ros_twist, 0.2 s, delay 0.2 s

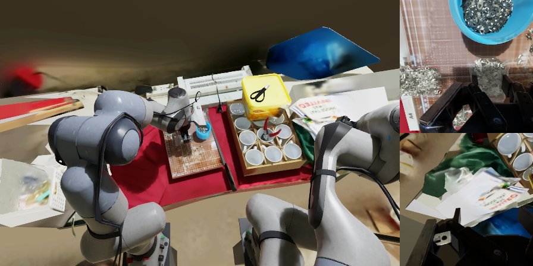R 244 -508 419, 40 -32 -86, 62 79 -1, 88. L 470 71 57, -2 -3 -100, -98 -18 3, 41. Camera -123 16 1096, 51 -2 -86, -6 -100 -1

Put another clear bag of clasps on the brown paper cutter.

right_twist: {linear: {x: 0.000, y: 0.000, z: 0.000}, angular: {x: 0.00, y: 0.00, z: 0.00}}
right_gripper: {position: 0.088}
left_twist: {linear: {x: 0.001, y: -0.002, z: -0.001}, angular: {x: -0.01, y: 0.00, z: 0.01}}
left_gripper: {position: 0.001}
